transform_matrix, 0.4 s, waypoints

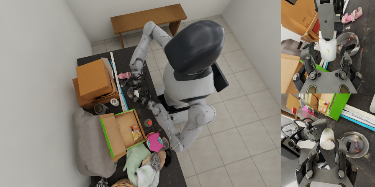R 318 -100 177, 19 79 -58, 61 -56 -57, 47. L 337 -70 148, 64 -75 -17, -63 -39 -67, 78. Camera 366 225 1170, -7 -29 -96, -97 26 0
right matrix: 0.771 0.608 0.192 0.318 0.242 -0.558 0.794 -0.100 0.589 -0.565 -0.577 0.177; gripper: 0.047
left matrix: -0.441 -0.631 0.639 0.337 -0.536 -0.386 -0.751 -0.070 0.720 -0.673 -0.168 0.148; gripper: 0.078

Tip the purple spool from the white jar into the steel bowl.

right matrix: 0.771 0.607 0.192 0.318 0.242 -0.558 0.794 -0.100 0.589 -0.566 -0.577 0.177; gripper: 0.003
left matrix: -0.439 -0.631 0.640 0.303 -0.538 -0.386 -0.749 -0.029 0.719 -0.673 -0.170 0.158
